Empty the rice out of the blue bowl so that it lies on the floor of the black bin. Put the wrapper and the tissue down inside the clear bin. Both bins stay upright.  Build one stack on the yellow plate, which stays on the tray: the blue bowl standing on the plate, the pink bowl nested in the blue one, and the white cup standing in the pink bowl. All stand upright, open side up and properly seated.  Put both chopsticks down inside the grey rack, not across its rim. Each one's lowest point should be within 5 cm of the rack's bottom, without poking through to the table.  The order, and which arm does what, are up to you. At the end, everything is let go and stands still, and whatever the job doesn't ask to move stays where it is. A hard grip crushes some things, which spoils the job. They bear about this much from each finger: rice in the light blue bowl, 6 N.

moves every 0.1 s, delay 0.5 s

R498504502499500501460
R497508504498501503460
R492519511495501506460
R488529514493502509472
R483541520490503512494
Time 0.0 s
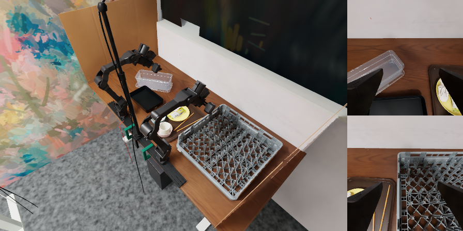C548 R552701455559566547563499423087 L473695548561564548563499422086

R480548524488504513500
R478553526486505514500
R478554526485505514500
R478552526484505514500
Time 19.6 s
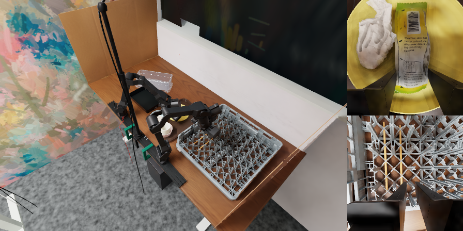C548 R552732421528595509562489422013 L502770492531592525562501421042

L495462507
L491463510
L492473508
L495483505
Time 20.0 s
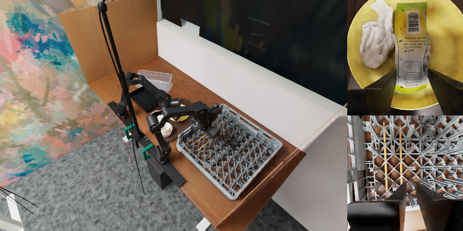C548 R552732421528595509562489422013 L502767492530592525562501421042

L498493502
L499497501
hold
hold
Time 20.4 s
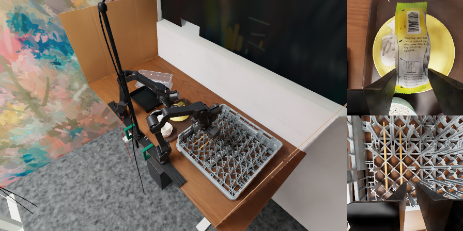C548 R552732421528595509562489422013 L499752495530592525562501422042

hold
hold
hold
hold
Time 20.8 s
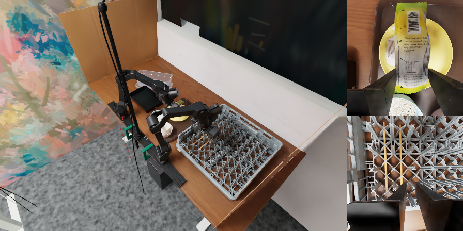C548 R552732421528595509562489422013 L499750496531592525562501421042

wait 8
L499497503499497500490
L498494507498495500490
L495486515496488500490
L492480522494483500490
L488471531491476500490
L486467538490472500490
L484466542489469500490
L484469542489468499490
L483475544489467498490
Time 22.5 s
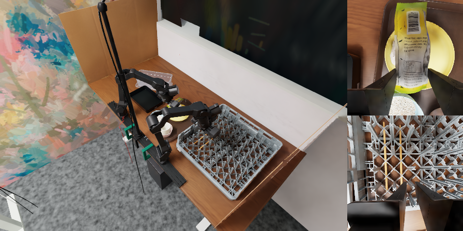C548 R552732421528595509562489422013 L497746501526593524573497432042

L483480545489467498490
L482487546489468498490
L482491546490468497490
L482496547490467497490
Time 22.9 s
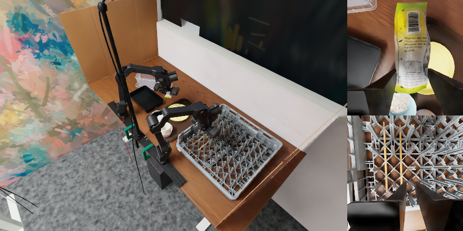C548 R552732421528595509562489422013 L491732518517596520594490468042

L482498548490467496490
L481499548490468495490
L481499548491468494490
L481500549491468494490
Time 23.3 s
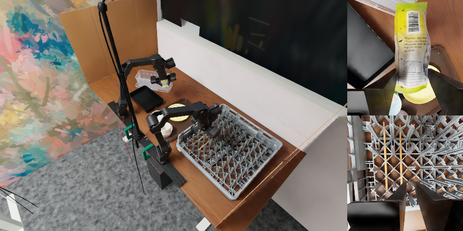C548 R552732421528595509562489422013 L483726537513598512598485515042

L482499550491468494490
L482503549491469493490
L482507548492470493490
L486520540492479497490
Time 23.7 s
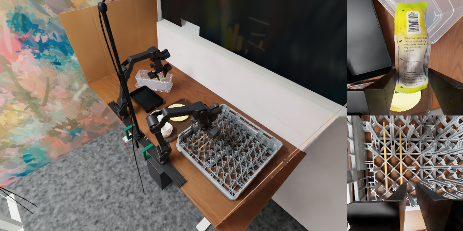C548 R552732421528595509562489422013 L475726556515599506580485559042

L491529533493487501490
L497541520492495504490
L500547513492498505490
L501547509494500504490
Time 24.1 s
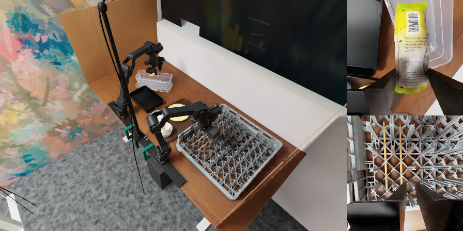C548 R552732421528595509562489422013 L467728576522598502545488588042

L502545508496500503490
L502532506
L501521503
L500508501
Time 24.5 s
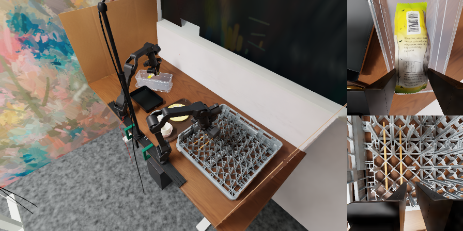C548 R552732421528595509562489422013 L465743585518598493535500594042

L501503501
hold
hold
hold
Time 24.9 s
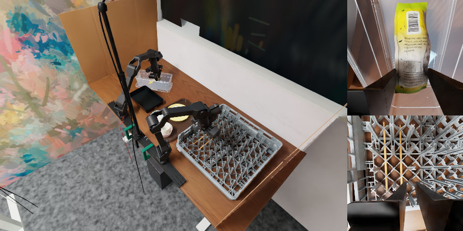C548 R552732421528595509562489422013 L466756587516598489534505594042

hold
L499500500499500500525
L499500500500500500525
L500493498500500500524
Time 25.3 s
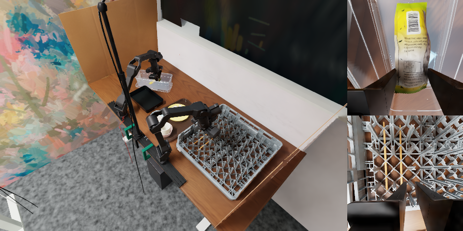C548 R552732421528595509562489422013 L466757587516598490534504594042

L500487497
L500469497503500498500
L498458494503500498500
L500458487504503498500
L502465480504507499500
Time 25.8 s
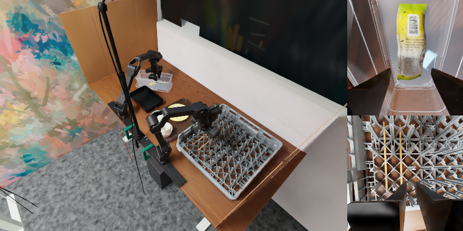C548 R552732421528595509562489422013 L466757587516598489534505594069

L507481468506518502500
L510493459508527504500
L512500453509532505500
L512500452510534504500
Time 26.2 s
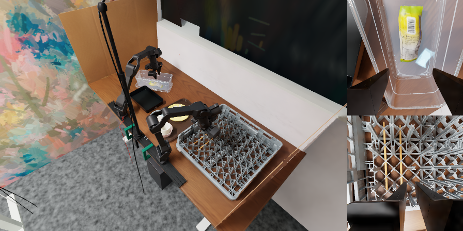C548 R552732421528595509562489422013 L465742584517598492535501594066

L512500453510535504500
L512500453510534504500
L512500454510534503500
L512500455510535502500
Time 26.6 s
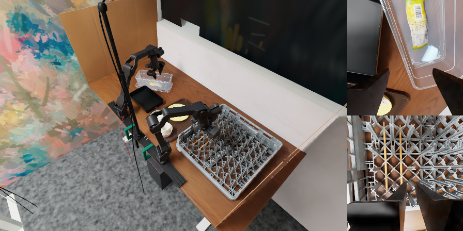C548 R552732421528595509562489422013 L469738569512599497564495577066

L512500456510534502500
L512501456510535502500
L514504457510535501500
L515508458510535500500
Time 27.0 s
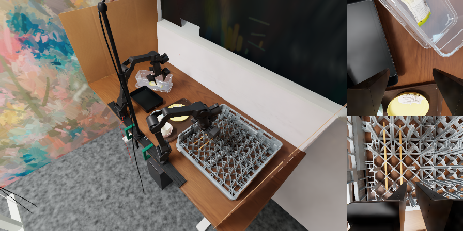C548 R552732421528595509562489422013 L474737553508600505590490543066

L517513461510534499500
L519517462510534499500
L521523465511534499500
L523525466511534498500
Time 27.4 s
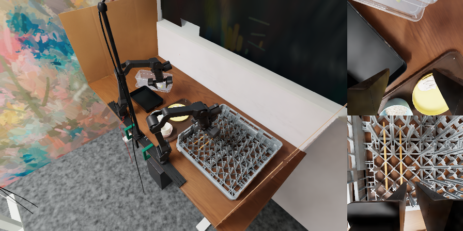C548 R552732421528595509562489422013 L480738532512598515599490488066

L521525471509530498500
L519523474508526498500
L513516483506518499500
L508511489504512499500
